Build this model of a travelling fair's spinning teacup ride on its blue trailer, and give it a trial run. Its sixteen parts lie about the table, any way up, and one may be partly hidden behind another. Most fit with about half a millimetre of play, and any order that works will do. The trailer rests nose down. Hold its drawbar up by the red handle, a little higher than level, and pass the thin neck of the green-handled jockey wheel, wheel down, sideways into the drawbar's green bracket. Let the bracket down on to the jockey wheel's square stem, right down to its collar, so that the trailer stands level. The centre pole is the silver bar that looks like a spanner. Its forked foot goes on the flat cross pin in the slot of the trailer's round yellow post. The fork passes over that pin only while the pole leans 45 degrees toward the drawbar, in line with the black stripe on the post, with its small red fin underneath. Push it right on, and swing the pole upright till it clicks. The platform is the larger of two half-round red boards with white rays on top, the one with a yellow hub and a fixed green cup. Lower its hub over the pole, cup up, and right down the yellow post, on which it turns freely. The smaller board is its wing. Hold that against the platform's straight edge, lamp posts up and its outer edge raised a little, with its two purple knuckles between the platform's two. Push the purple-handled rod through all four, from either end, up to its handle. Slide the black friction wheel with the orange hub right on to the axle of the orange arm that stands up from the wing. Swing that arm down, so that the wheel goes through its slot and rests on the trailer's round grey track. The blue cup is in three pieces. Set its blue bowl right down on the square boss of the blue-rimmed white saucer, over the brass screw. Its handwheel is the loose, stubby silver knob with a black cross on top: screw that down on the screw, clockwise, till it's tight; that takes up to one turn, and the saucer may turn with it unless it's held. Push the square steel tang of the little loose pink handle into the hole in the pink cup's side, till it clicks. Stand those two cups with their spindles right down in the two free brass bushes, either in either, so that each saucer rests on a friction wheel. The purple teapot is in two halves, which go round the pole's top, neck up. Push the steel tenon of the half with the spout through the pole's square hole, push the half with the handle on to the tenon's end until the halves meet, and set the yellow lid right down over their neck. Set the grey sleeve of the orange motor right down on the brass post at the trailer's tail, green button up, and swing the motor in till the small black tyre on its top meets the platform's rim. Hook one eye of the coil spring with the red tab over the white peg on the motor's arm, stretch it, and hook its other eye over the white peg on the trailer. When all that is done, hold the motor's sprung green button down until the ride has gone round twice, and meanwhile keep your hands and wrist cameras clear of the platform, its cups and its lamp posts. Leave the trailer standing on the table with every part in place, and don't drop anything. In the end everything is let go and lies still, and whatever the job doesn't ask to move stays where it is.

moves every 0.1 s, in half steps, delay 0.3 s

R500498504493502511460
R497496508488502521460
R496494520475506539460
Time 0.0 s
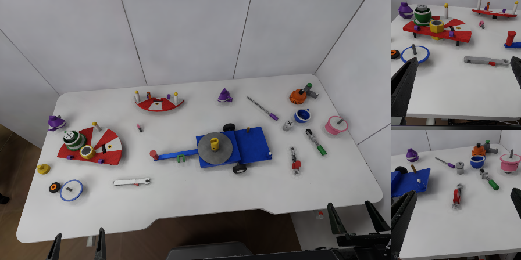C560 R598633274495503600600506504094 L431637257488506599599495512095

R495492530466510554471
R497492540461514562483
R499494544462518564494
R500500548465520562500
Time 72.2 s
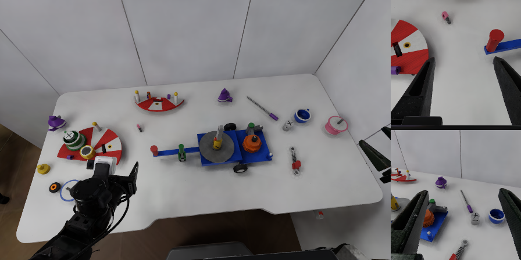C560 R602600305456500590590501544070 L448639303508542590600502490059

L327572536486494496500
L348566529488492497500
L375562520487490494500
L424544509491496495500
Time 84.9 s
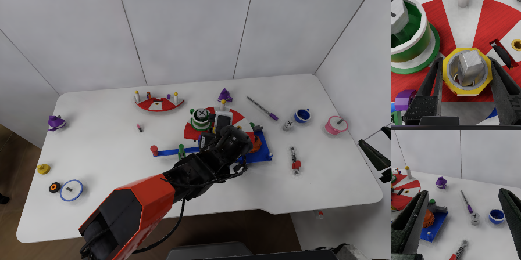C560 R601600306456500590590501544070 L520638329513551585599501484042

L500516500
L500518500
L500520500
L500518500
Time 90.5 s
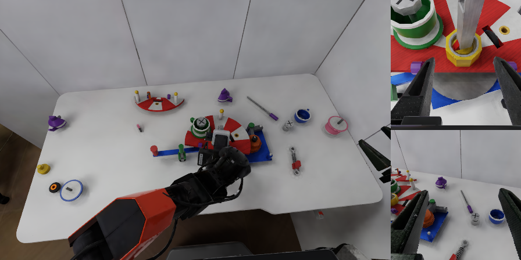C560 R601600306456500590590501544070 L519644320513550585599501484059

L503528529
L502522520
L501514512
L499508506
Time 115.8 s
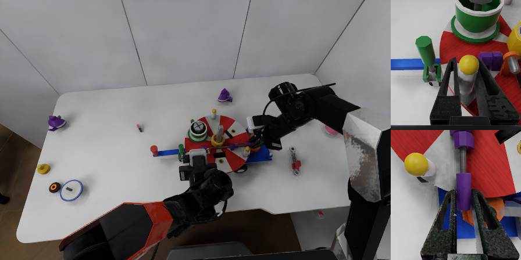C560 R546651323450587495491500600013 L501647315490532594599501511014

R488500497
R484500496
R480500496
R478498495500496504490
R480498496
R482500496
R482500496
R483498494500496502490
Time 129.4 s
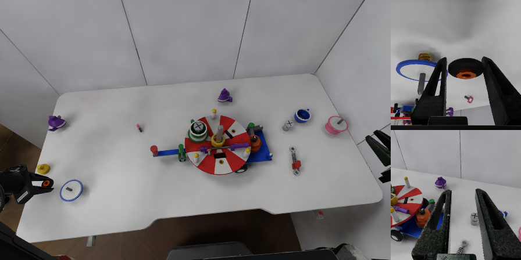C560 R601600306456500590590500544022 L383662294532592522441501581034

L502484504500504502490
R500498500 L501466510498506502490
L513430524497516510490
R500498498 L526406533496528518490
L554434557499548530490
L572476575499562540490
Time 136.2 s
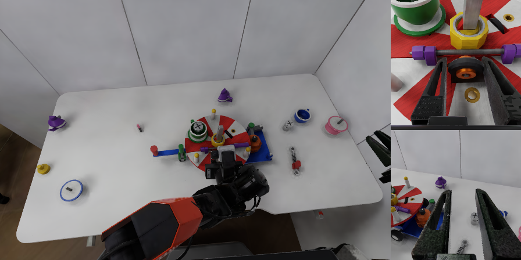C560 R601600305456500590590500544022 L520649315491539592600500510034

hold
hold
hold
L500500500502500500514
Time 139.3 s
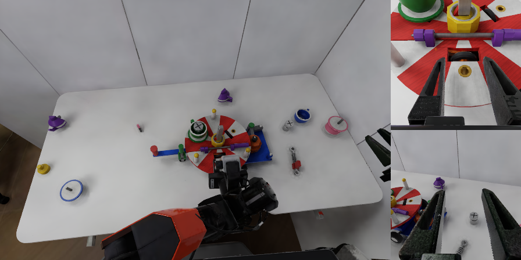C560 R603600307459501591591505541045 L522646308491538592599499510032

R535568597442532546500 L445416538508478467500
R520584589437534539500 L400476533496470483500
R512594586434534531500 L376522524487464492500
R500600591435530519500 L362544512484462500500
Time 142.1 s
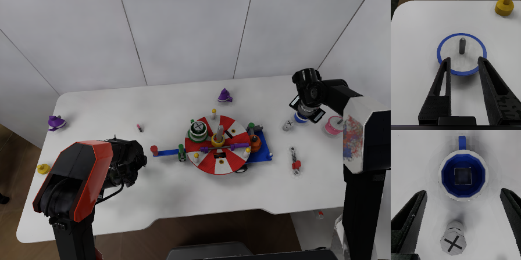C560 R605660361536587534568501426073 L410656291408538492490499600026

hold
hold
hold
hold
hold
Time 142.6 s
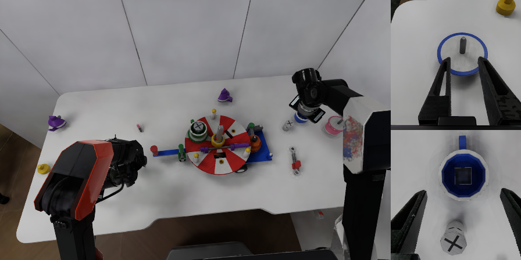C560 R605660361536587534568501427073 L410657290408538491490499599026

R507510505 L488504499
R515520508 L478506497
R521536510498502498500 L460512493
R525550513 L451514492
R525550513 L451512490504496498500
R521542510 L459508491506496499500
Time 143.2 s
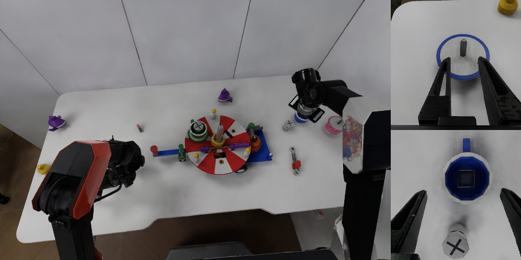C560 R606661362536586536569501427073 L407658290408538491491501600026

R515526506 L472504495506496501500
R510518503 L482502496
R506510501 L490500499
R504508500 L496498500
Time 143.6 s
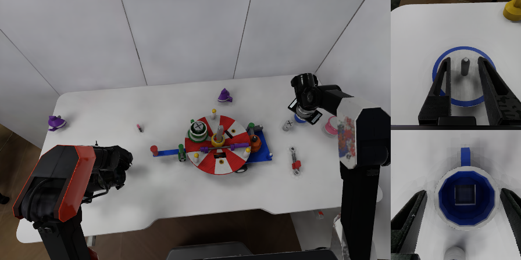C560 R609668365537586535568500427073 L399661289408538490490501599026

R504506500 L498496500
R504506500
R504504500
R504504498
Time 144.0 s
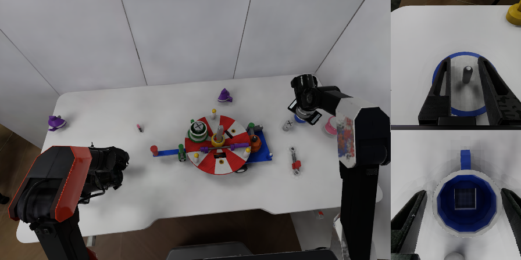C560 R609670365538586535568500427073 L397662289408538490489500599026

R504502498
hold
hold
hold
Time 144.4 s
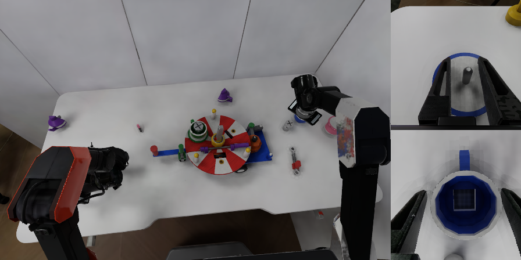C560 R610670365537586534568500427073 L397662289408538490489500599026

hold
R500500500500500500469 L500500500500500500474
R500500500500500500469 L500500500500500500474
R500500500500500500480 L500500500500500500487
R500500500500500500486 L502500500500500500494
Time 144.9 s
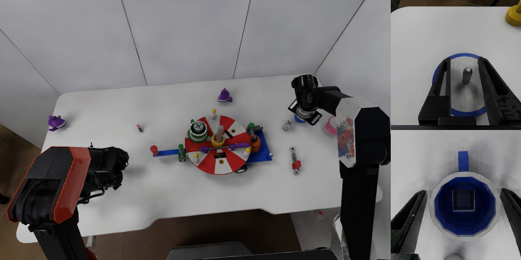C560 R610670365537586534568500427067 L397661289408538490489499599020

R500500500500500500486 L502500500500500500494
R500500500500500500486 L500500502498500500494
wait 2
R500486500 L500488500
R500472500 L500474500
R500456502 L502458500
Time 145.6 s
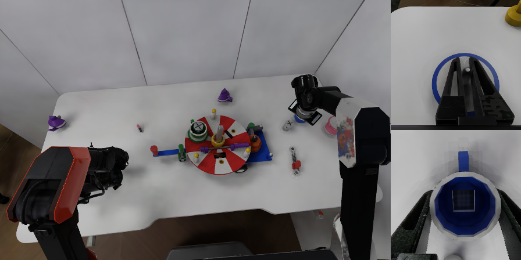C560 R610670365537586534568500427056 L397661289408538490489499599008

R500444504 L500446502
R500452504 L500456502
R500464504 L500468502
R500484502 L500484500
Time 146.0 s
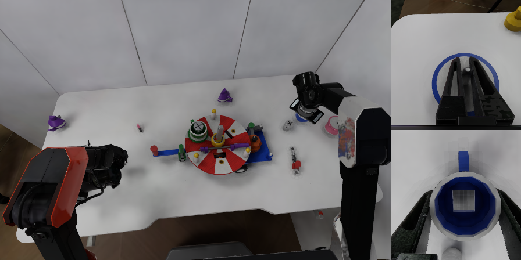C560 R610666365537587533568498427056 L397657289408538489489502599008

R500492502 L500492500
R500496500
hold
hold
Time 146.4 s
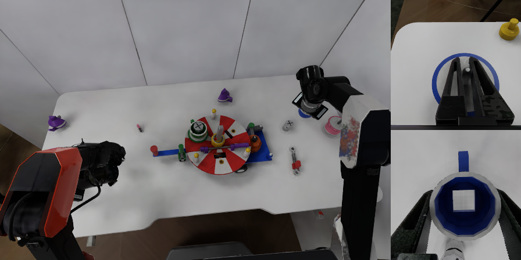C560 R610661365537586534568499427056 L397652289408538490489500599008

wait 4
R487492486502498502490 L517490506507500491494
R477484471504496504490 L535480512514502483494
R457466435509490507490 L566452518528502469494
R442452409515486510490 L595432517537502456494
R433444386517484512490 L612418509540504448494
R433444382519486512490 L617416499539506444494
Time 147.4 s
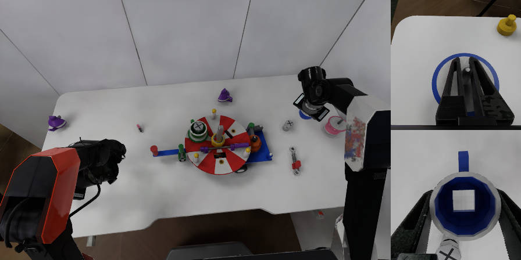C560 R609660363536587534568501427056 L400650289410543490488498599008

R433448380517486512490 L623444512537506440494
R433448382517484512490 L630472529534506435494
R433446384517484512490 L630498543525510436494
R433446384517484512490 L629510553521510440494
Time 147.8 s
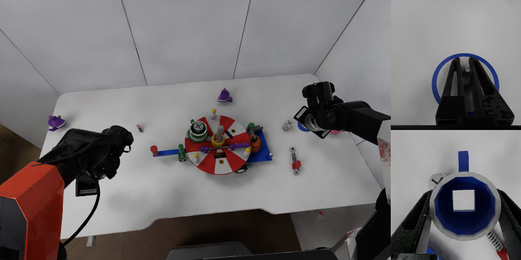C560 R597649341525584548575515435056 L422638291435576503481480596008

R433448384517484512490 L629506553517512442494
R433448384517482512490 L631502549515514443494
R433448384517482512490 L632492543513516443494
R433448384517482512490 L633484537511518443494
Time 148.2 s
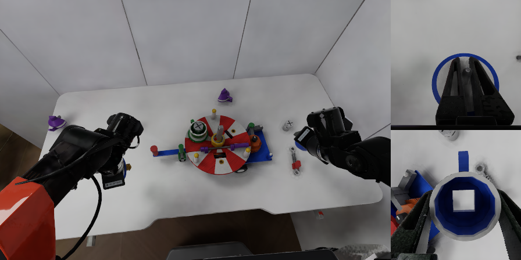C560 R584639319513580559578528444056 L447637298475595520475474593008

R431450381517480510490 L632472529508520445494
R429452381515476510490 L632464521508522447494
R432452392515476510490 L632456511506526446494
R433452396515476510490 L628450505506530446494
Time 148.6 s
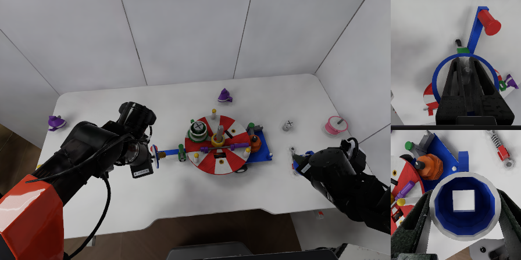C560 R573629297503573568579540453056 L472635305517595528474477594008

R442460411513478506490 L623442494504532446494
R448466426512478503490 L620436486502534448494
R463478451508482501490 L619436478502538448494
R477486469506490501490 L620438474502540446494
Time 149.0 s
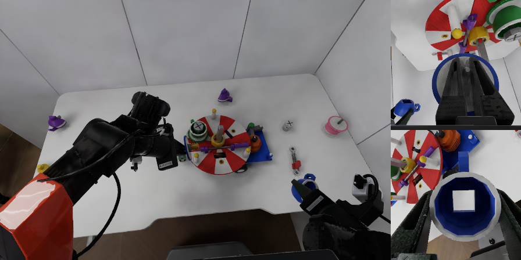C560 R563621279492566575578551463056 L496625307555580524484482597008

R490494485 L624478472498544451494
R493498493 L630512473497546457494
L627550466492546463494
L620572457488548468494
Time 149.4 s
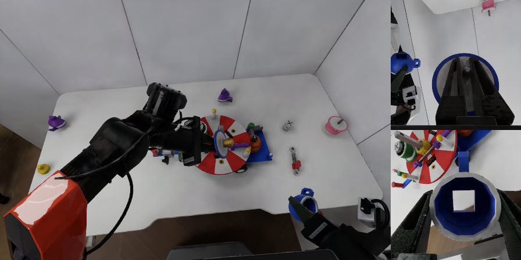C560 R558617271485562577580554472056 L519611302585552507502483598008

L594574452489544477494
L574570454492538481494
L549552463493524489494
L531540473495516493494
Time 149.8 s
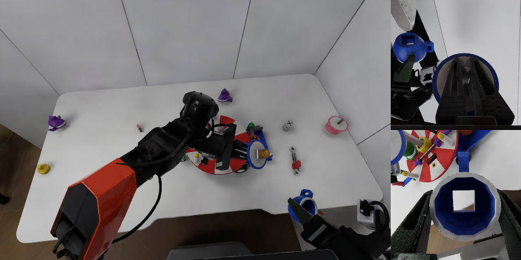C560 R557617270485562577580554473056 L540614296594527478527481594008

L516522486496510498494
L509512495
L504504498
L502502498
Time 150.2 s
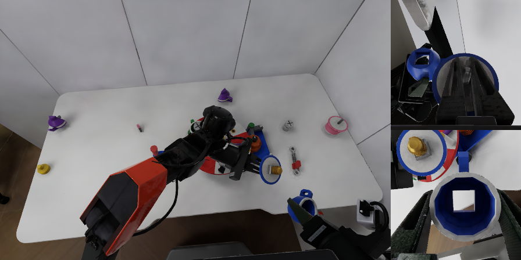C560 R557617270484562577580554473056 L548622290591519463540482590008

L502502496
L502502496
hold
hold
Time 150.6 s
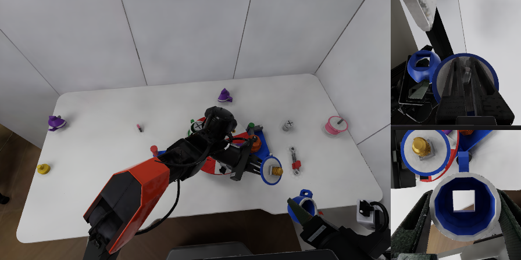C560 R557617270484562577580554473056 L549622290591518463541482590008

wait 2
R497504508494500497490 L491500507496500502494
R494508513489498493490 L484500516492500503493
R484502534484496496490 L475502525487498505493
R474496551482490498490 L470504533483498504494
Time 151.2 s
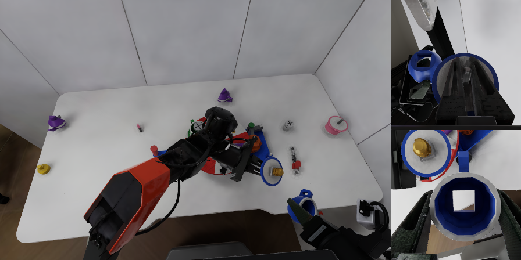C560 R557617270484562577581553474056 L549622289590518461542482589008

R471472573491486505490 L475504527487498505494
R472456583503482506490 L483504522492498503494
R480450582513486510490 L492502513
R487456577517488508490 L495502507
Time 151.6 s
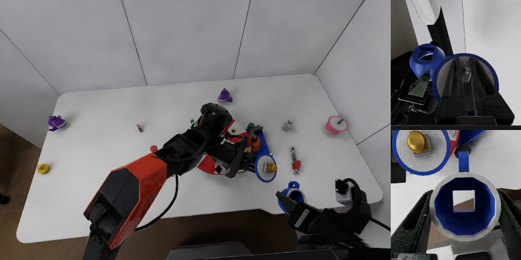C560 R552618276482571568587543478056 L545622292590517459543491590008

R491474557515492506490 L498500504
R497488540512498503490 L498500504
R500498518 L498500504
R501498506
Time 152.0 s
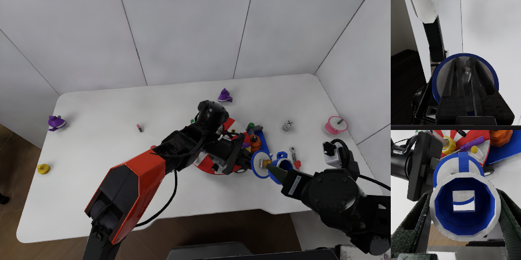C560 R547609290471565570588547494056 L544623294590516459543493590008

hold
hold
hold
hold
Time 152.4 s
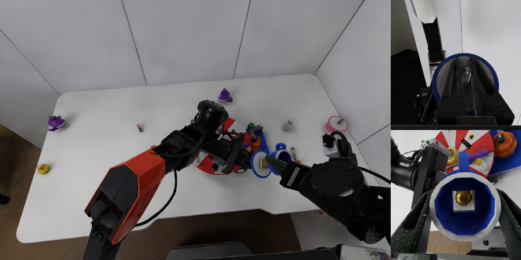C560 R547609294470562572588547496056 L544623294590516459543493590008

R498500504498498502490
R498502504498498504490
R497506506
R495512506
R496512504
R496512504
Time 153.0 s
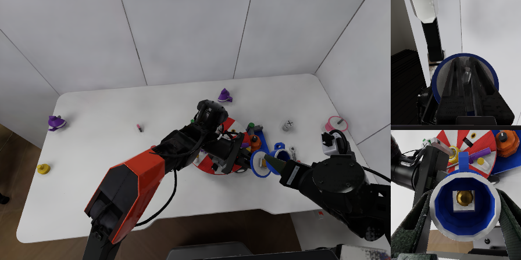C560 R547609294468563571587549496056 L543623294590516459542493590008

R494512503
R496510504
R496512504
R493514505
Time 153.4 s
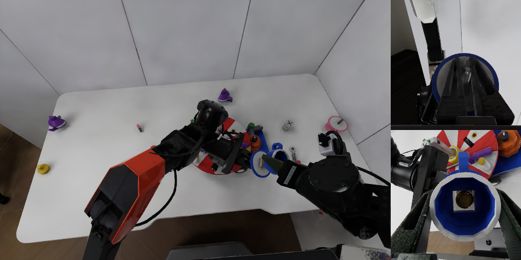C560 R546611295468562572587549496056 L543623294590516459542493590008

R494512503
R494512503
R494512503
R496512504
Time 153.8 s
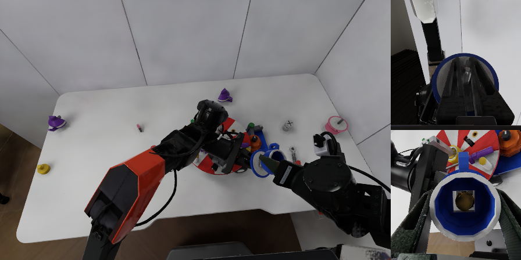C560 R545613295468562572587549496056 L543623294590516459542493590008

R494512503
R494514503
R494512503
R496508502
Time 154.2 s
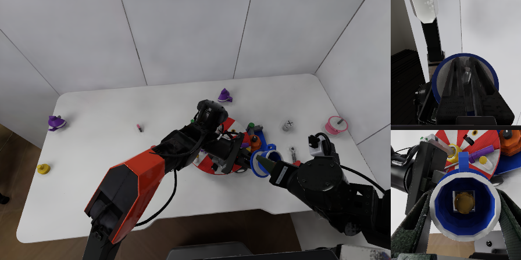C560 R544614296468562572587549496056 L543623294590516459542494590008

hold
hold
hold
R498500502498498500514
